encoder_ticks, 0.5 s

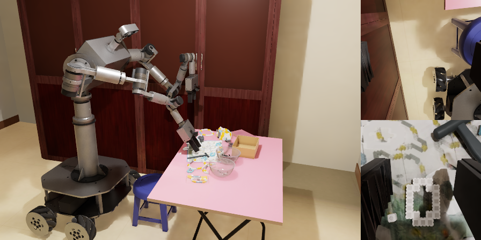R joints 30 104 -29 -24 66 53 78, 522 33 35, 55 6 -83, 11 -99 0, 46. L joints 3 61 -89 -113 -39 147 -41, 352 446 199, 1 0 -100, -2 -100 0, 72. Camera 1036 -1677 859, -32 88 -34, 94 34 0
2385,3226,1722,1780,2799,2650,2932,46,2082,2746,1037,768,1604,3725,1580,72

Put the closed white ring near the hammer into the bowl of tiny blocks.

2366,3229,1762,1804,2761,2648,2919,21,2082,2746,1037,768,1604,3725,1580,71
